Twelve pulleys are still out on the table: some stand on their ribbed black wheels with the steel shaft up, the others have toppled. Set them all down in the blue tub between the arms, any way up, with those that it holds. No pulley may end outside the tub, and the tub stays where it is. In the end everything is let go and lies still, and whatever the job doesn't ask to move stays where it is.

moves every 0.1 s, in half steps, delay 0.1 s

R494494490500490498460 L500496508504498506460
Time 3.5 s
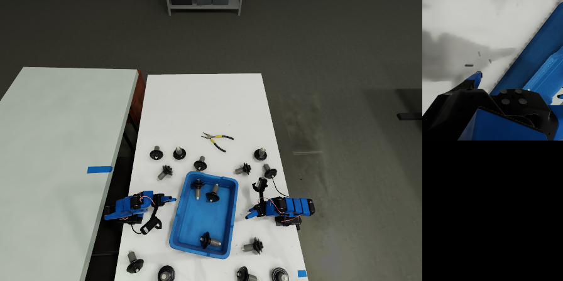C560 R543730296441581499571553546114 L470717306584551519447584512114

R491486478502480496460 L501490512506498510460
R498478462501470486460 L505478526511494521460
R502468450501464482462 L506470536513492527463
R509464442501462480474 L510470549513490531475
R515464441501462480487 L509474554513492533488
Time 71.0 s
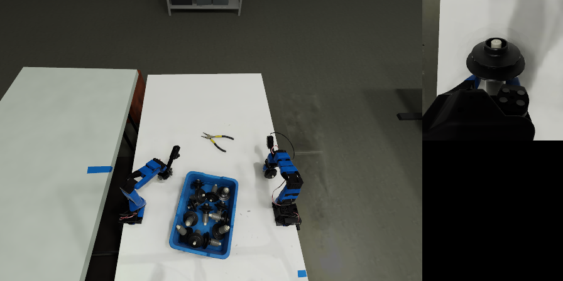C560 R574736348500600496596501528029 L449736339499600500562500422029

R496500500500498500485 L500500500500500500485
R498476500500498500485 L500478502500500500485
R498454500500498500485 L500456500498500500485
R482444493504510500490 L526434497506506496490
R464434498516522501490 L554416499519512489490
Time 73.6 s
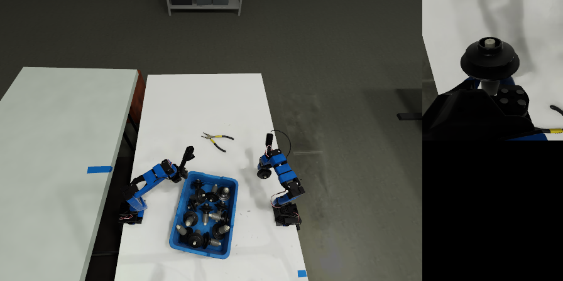C560 R562720342499600500600501504025 L470712328512599509550502413025

R490494496502506502490 L548496454500512494490
R490492496502506502490 L552496448500516492490
R492496496 L534498468500510494490
R488494497502504502490 L532504463498508496490
R484490495502508502490 L538506452496510496490
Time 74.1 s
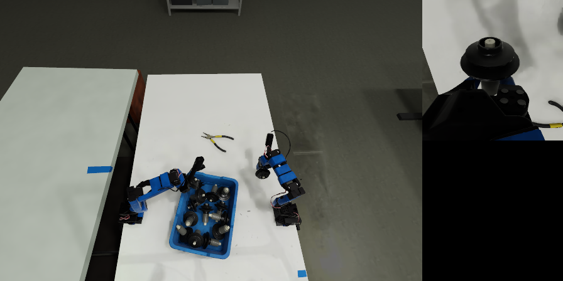C560 R560718341498600502600502498025 L481710318520598508542499409025

R484488495502508502490 L547506440496516494490
R488492495 L532506461498508494490
R486494495502506502490 L528514461498506496490
R480492493502512502490 L536520452496508496490
R476490493504512504490 L543524440496512496490
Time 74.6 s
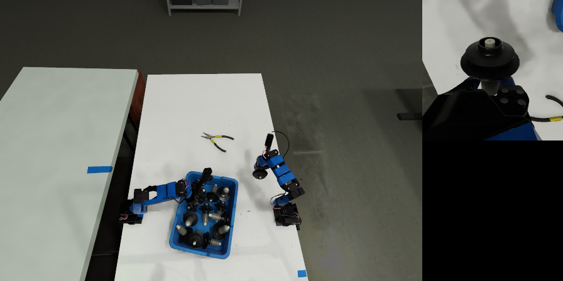C560 R557716340497600503599503490025 L490712306525597504534495406025

R482494495502504502490 L530514461496506496490
R480496493502506502490 L522520461496506498490
R472496489502512504490 L522528447496508498490
R467496486502512504490 L523536433496512500490
R476496493502508504490 L516524457496506500490
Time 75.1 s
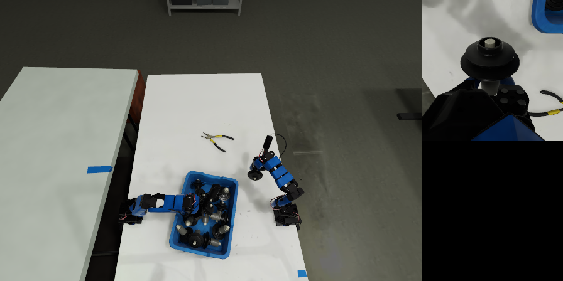C560 R551714338495600505598506479025 L497717293528596499527491404025

R467496486502512506490 L500528464500506510490
R451494478500522508490 L486540455501508518490
R438492465500522510490 L484550465503508522490
R438492461497524512490 L488552489503504520490
R440494455495524512490 L494544502503500514490
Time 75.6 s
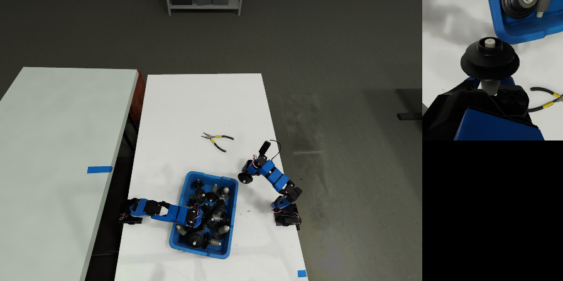C560 R541712333488599509591515460025 L497723283522597497521492403025

R442492453493524512490 L494542504503500512490
R461496468496514508490 L496534508502498508490
R466496464494514508490 L500524508502498506516
R458496450490526510490 L500520508502498506516
R466496456494514508490 L500520510502496506513
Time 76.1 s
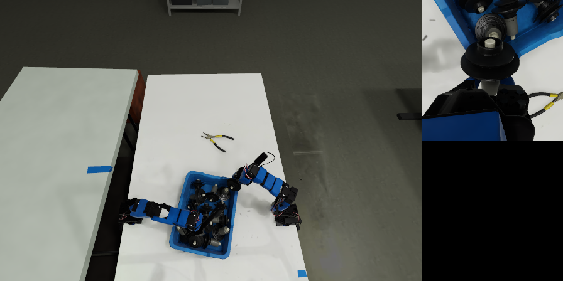C560 R529709323479597508577521439025 L496727281518598497519494402032

R470502457492516506490 L496496510502496504500
R462504446486528505490 L494472510500498500500
R472504457490514504490 L496480510
R474518463490514498490 L486468507498492496500
R466530456486528493490 L472452505494488492500
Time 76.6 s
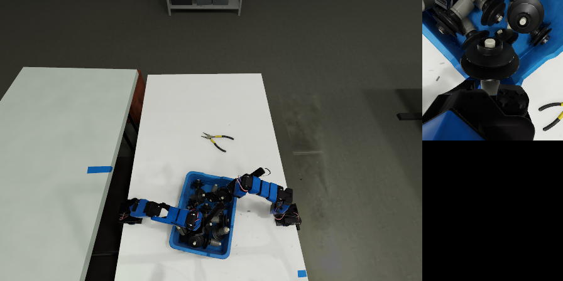C560 R521709312475597504563519424025 L495723281520598497520493402040

R472526463490516496490 L476466505496492494500
R481528487494512496490 L462486504498492500500
R480536501494522494490 L446480501494488500500
R482534503496518496490 L456480500496492500500
R490530504498508492490 L452494496496494502500
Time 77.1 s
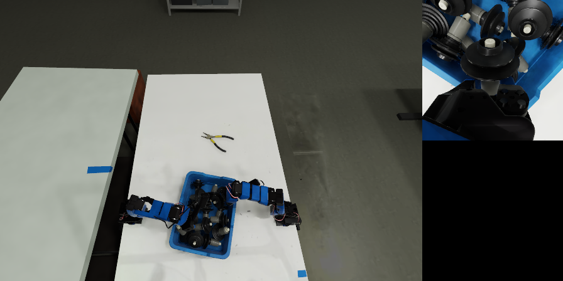C560 R516716307481598501548510413025 L487711283531595494529484406040

R496534504497504486490 L434496495492492500500
R498528502499504488490 L452498496494494500500
R500522500498502492490 L454506498496496502500
R500526500498500492490 L440506499492492500500
R502520498498500494516 L442504499490494498500
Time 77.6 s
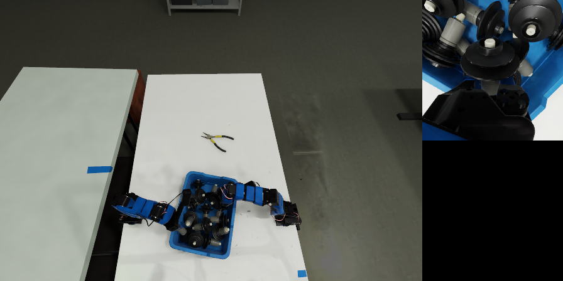C560 R515722307487599500546506411025 L474707282536593489535476409040

R502510496500498496516 L450510500492496500500
R500482496502500506513 L458512502494496502500
R500460498501500514500 L462512502496498504500
R524456503503496516500 L470512501496498504500
R550462510505494514500 L476512503
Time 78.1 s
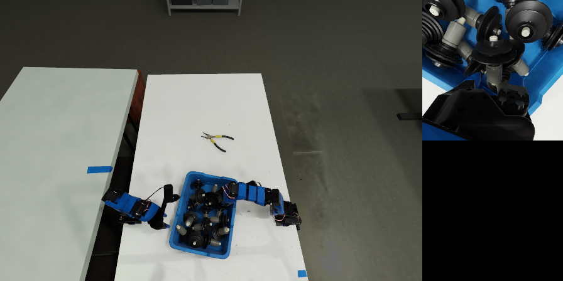C560 R516716307480598501545510411040 L464707281543589483537465414040

R538480508504496508500 L484512503502500506500
R539492512504496504500 L488512501502500506500
R549498512504494500500 L488512501502500506500
R547494512506496502500 L488512501502500506500
R532498509 L490512502502500506500
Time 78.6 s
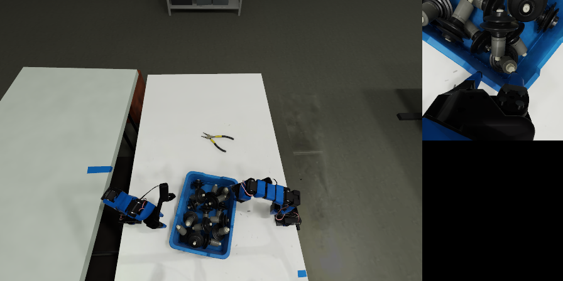C560 R527710309473596504546516413040 L461707282544588481537463415040

R526502507504496500500 L490512502502500506500
R526506505 L492512502502500508500
R524504505504496500500 L492512502504500508500
R520504505 L492512502504500508500
R516504505 L494510502504500508500
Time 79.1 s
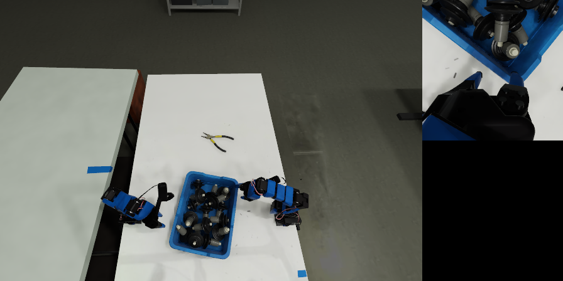C560 R534709310470595506547520414040 L460707282545587481538462416040

R516506505502498500500 L494510502504500506500
R512508503 L494512502504500506500
R512506503 L494508500
R514506503502496498500 L494504500
R510508502 L496502502
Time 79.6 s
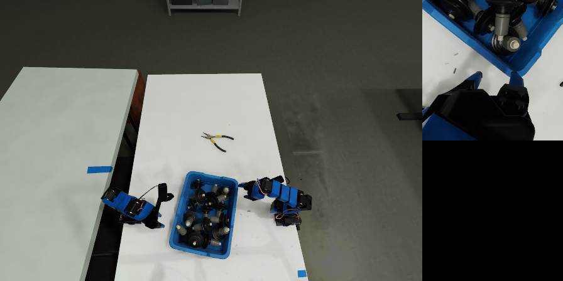C560 R537709311468595507547523415040 L459708282542589481539463415040

R504508500
R502508500
R502508500
R502506500
R502506500
R500506500
